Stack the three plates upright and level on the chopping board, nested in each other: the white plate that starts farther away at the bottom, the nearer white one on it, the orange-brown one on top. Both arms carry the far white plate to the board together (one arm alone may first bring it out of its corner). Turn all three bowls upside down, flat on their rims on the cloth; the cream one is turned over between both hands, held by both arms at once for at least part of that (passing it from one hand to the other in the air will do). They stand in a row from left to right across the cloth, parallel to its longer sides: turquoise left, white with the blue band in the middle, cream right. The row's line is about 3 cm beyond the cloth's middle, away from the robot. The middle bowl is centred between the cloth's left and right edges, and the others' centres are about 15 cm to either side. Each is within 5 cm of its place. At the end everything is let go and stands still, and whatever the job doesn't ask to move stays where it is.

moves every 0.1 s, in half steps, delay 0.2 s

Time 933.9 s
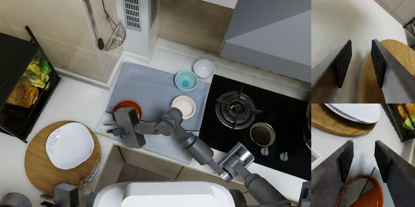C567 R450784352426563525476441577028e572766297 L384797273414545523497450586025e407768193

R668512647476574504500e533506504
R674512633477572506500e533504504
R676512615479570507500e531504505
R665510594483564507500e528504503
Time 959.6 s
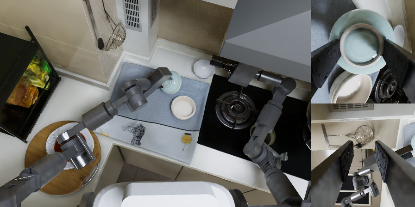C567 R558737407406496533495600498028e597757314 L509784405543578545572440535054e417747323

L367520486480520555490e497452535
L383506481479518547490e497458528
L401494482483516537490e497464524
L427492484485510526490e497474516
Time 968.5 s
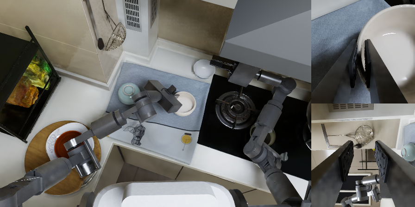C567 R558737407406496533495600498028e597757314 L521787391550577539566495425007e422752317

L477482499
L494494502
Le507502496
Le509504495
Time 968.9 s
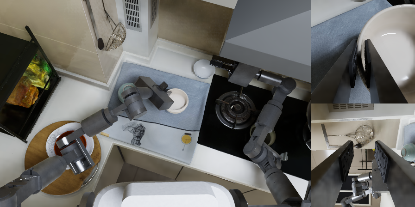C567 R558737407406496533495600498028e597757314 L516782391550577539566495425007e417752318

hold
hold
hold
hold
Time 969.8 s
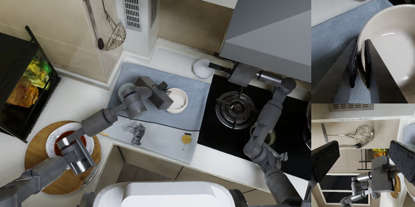C567 R558737407406496533495600498081e597757314 L515783391550577539566495425007e417752318

hold
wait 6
L499502498497498499494e499502498
L496506495489492493494e498506494
L492512490478484484494e494512489
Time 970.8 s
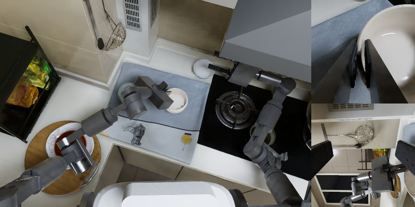C567 R558737406406496533495600498087e597757314 L515783391550577539567495426007e417753317

L489516485467476477494e491516484
L485518480457470470494e489522478
L482516478449464466494e488524475
L477516476443460462494e484528470
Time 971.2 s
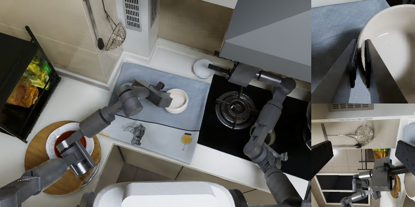C567 R558737406406496533495600498087e597757314 L514785388557576531575467443007e416756314

L477510476438458459494e482530464
L476504478433456456494e486530463
L470496480431454455494e484532457
L465488484431454455494e483530455
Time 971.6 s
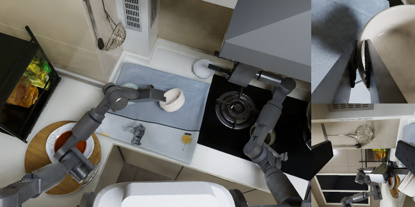C567 R558737406406496533495600498087e597757314 L509787383572567518569428493007e413762307

L460486488431456455494e483530453
L456480493433458455494e485528452
L451476499435462454494e485526454
L448476500440466458494e488522456
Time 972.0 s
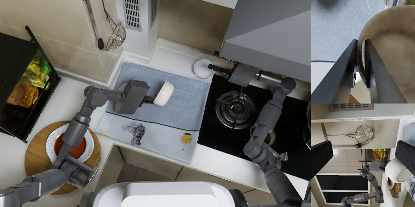C567 R558737406406496533495600498087e597757314 L501783380586548515534423554007e409768298

L446476503447470460494e488522458
L448478502453474465494e490518461
L451478505460478469494e491514467
L457482503470484474494e493512473
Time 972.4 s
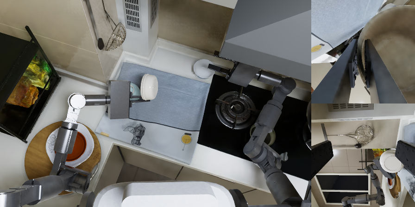C567 R558737406406496533495600498087e597757314 L490778381594528521496450586007e407772289

L465486503477488482494e496508480
L482492502488494489494e498504488
L494498500e499502496
hold
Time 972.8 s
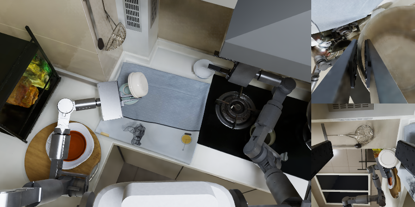C567 R558737406406496533495600498087e597757314 L483775382595519526482467592007e406774285

hold
hold
hold
R465508501500494494500e489494506
R380530501500482479500e460480519
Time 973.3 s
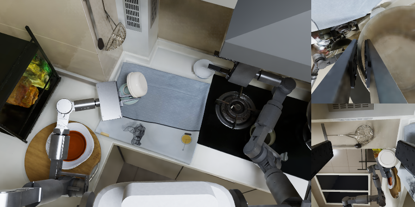C567 R558737406406496533495600498087e595756315 L483775382595518526481467593007e406774284

R293556490505468463500e428464532
R250576468511458448500e411452535
R261584449516456440500e407446532
R317578448521462447500e421452523
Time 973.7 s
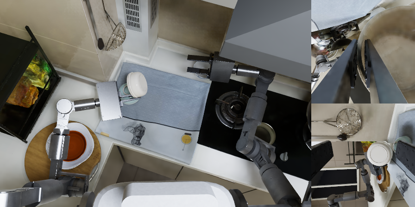C567 R527747405403516516516599502087e588752318 L483775382595518526481467593007e406774284

R394548465516476465500e449468512
R462516487506492485500e480486504
R493502498
hold
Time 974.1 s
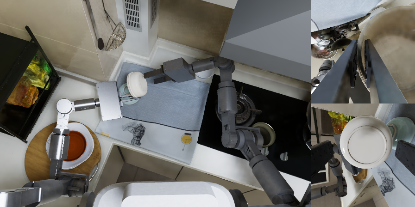C567 R493760395411546497545587520087e573743323 L483775382595518526481467593007e406774284

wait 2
R486510496501498502500e495500497
R458530488499496503500e485502492
R451534486e482502491
R474518490e489502493
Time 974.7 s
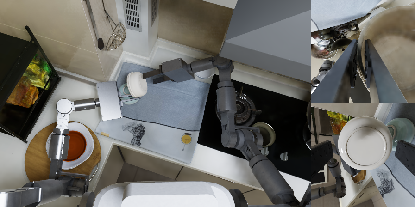C567 R491762396411545498544587520087e572743323 L483775382595518526481467593007e406774284

R495504497
hold
hold
hold
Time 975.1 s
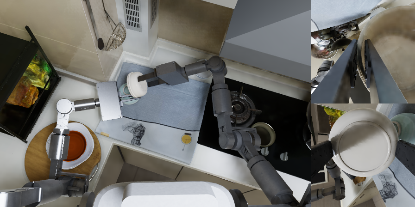C567 R486765394411545497544588519087e571744322 L483775382595518526481467593007e406774284

R497500499e500500500
R496502499e500500500
R496502499e500500500
Re500500500
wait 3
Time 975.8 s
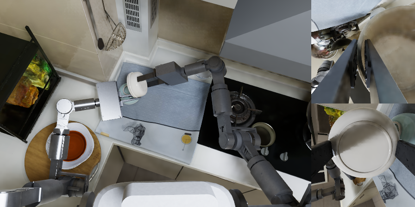C567 R486765394411545497544588519087e571744322 L483775382595518526481467593007e406774284

hold
Re500500500
R498502501e500500500
R496502499e500500500
R498500501e500500500
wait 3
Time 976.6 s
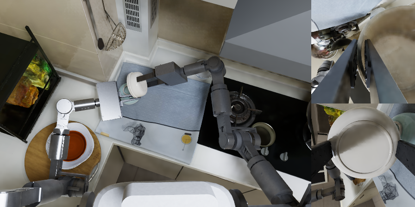C567 R485766394411545497544588519087e570744322 L483775382595518526481467593007e406774284

hold
R497502499e500500500
R497502499e500500500
R498502501e500500500
Re500500500
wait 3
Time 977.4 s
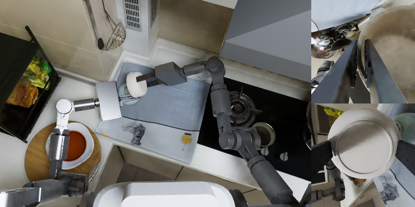C567 R485766394411545497543588519087e570744322 L483775382595518526481467593007e406774284

hold
R497500499
hold
R500500500500500500493
R503500501500500500493
R500500500500500500494
hold
R500500500500500500495
hold
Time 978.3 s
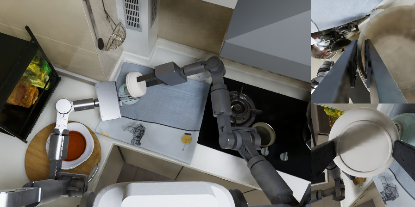C567 R485766394411545497543588519077e571744322 L482776382595519526481467593007e405774284

R500500500500500500494e514504504
R500500500500500500494e514504504
R503502501500500500490
R500500500
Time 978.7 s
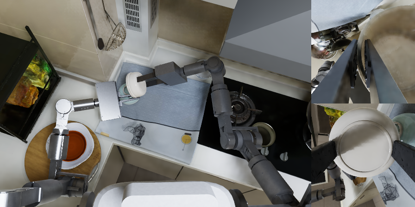C567 R485766394411545497543588519076e572744322 L482775382595519526481467592007e405774284

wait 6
Re500500500
Re500500500
R500498500e502500499
Re500500500
hold
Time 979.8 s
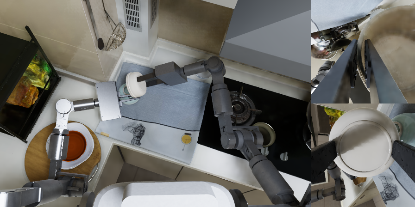C567 R485766394411545497543588519076e572744322 L482775382595519526481467593007e405774284

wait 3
Re502500499
R500500500499500503490e502502499
R500500500499500504490e502502499
R500500500501500502460e502502499
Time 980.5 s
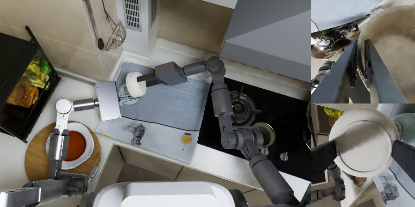C567 R485766394410544497543588519075e573744322 L482775382595518526481467592007e405774284

R499500498500498500460
R500498500501500502460
hold
hold
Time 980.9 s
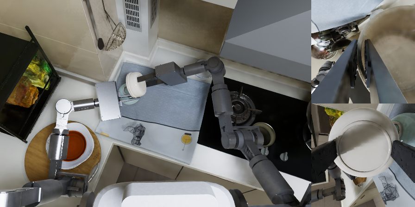C567 R485766394410544497543589519075e573744322 L482776382595519526481467592007e405774284

hold
hold
L500498500500500500522
L500498500500500500522
L500500500500500500512
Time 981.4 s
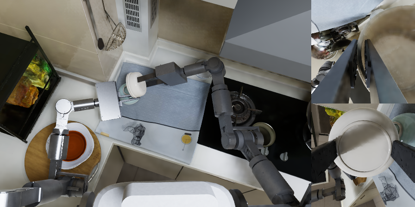C567 R485766394410544497542589519075e573745322 L482775382595518526481467592015e405774284

hold
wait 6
L481512500e484502497
L441532498e449502493
L432534497e443500493
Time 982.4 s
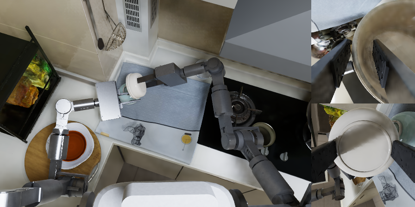C567 R485767394410544496543588519075e573745322 L482774382595517526481466592028e403774284

L462520500e470500497
L492506501
hold
hold
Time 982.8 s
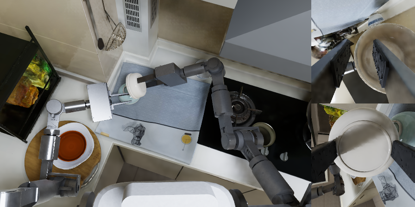C567 R485767394410544496543588519075e573745322 L472779382595518527480466592028e397774283

hold
R506510492499496492490e501498502
R527536472502490474490e505500503
R560566453503486451490e511506501
R600588444504486429490e515510499
R634590448506492416490e519510500
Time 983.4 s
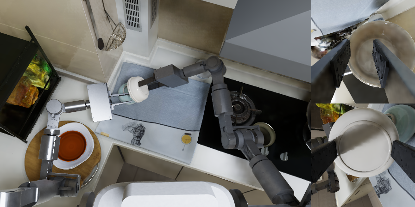C567 R490774387421560491557579523075e574745322 L472779382595518527480466592028e397774283

R659572459507500412490e521512501
R664548468508508415490e521508501
R650520476510514427490e520508502
R617504483511514444490e515506501
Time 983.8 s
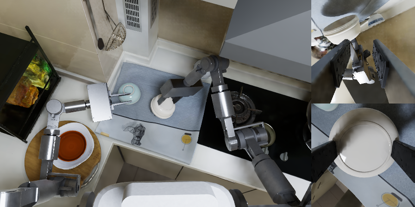C567 R522789378472596494592529526075e577747322 L472779382595518527480466592028e397774283

R571496492508510466490e509504501
R527496498504504486490e503500501
R504500499
R502500499
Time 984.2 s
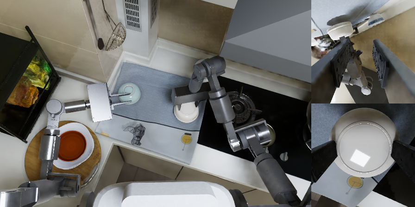C567 R538789375500600500598500520075e579748322 L472779382595518527480466592028e397774283

hold
hold
R500512500
R501524502
R501530502
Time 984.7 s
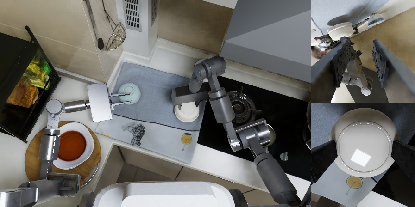C567 R538789376499600501598500520075e580748322 L472779382595518527480466592028e397774283

R500520500
R502512499
R502512499498498501490
R500508500498498501514
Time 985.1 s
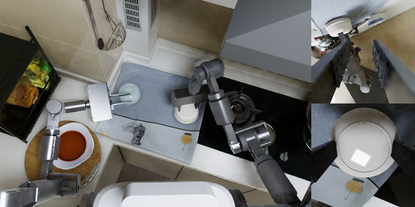C567 R538794375499600501598501520075e580750321 L472779382595518527480466592028e397774283

R500502500500500500510
R501500502500500500507
hold
hold
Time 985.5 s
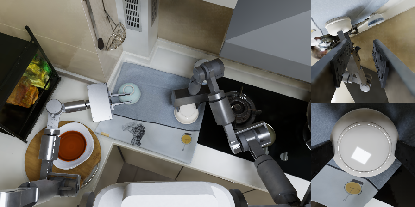C567 R538795376499600500598501521084e580750321 L472779382595518527480466592028e397774283

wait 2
R500488500
R500476500
R500458500500500500460
R500444500500500500460
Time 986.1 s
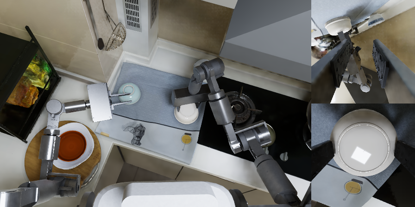C567 R539793376500600500598500521084e580749322 L472779382595518527480466592028e397774283

R501450502502502499463
R500464500500502500483
R500480500
hold
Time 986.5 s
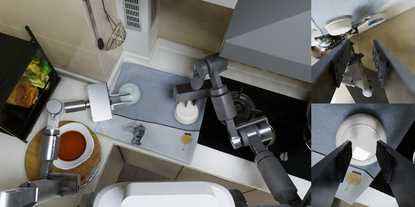C567 R540783376500600500598500520027e580745325 L472779382595518527480466592028e397774283

hold
hold
R501504510504496501500e504504499
R505512541513486502500e513504500
R511522574521476500500e520504502
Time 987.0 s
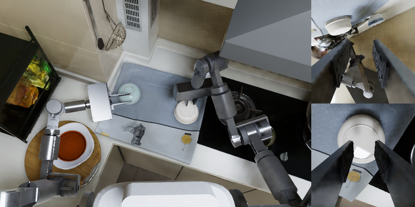C567 R539782377499600501598500521027e580745326 L472779382595518527480466592028e397774283

R518526601528468497500e527504504
R526526620534462495500e533506504
R534520625535458491500e535506503
R538514622536460486500e535504503
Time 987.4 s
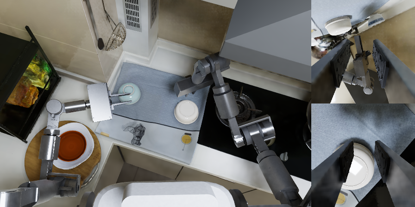C567 R541787398497597522590493544027e584746326 L472779382595518527480466592028e397774283

R535506607531466486500e532504502
R532504580525472486500e525504500
R522502548516484491500e516504499
R507500517506494498500e506500500
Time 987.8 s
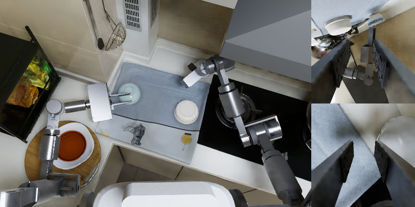C567 R548788420498590543573472562027e590747326 L472779382595518527480466592028e397774283

hold
hold
hold
hold
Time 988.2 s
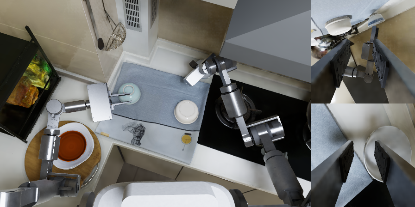C567 R549789422498589546571469563027e592747326 L472779382595518527480466592028e397774283

R505512503
R509522503
R511526501
R509524501
R507526502
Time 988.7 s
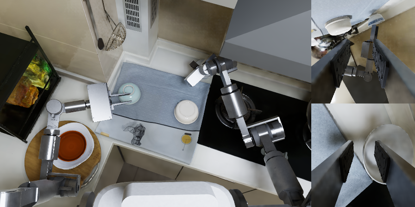C567 R551792423498589546571469563027e593748325 L472779382595518527480466592028e397774283

R508526504e489508491
R508528504e486508490
R501518502
R500504500499500498472
